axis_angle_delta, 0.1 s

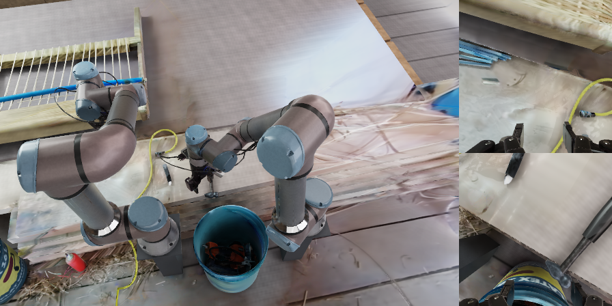R 188 96 107, -12 -1 -99, 58 -81 -7, 68. L 423 435 250, 0 0 -100, 36 -93 0, 49. Camera -491 78 1363, 55 -7 -83, -13 -99 0

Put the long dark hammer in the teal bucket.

right position: 8.9 -1.6 4.5; rotation: -0.15 0.16 -0.98 22.9; gripper: 6.8
left position: 0.0 0.0 0.0; rotation: -0.13 0.11 0.99 0.1; gripper: 5.0
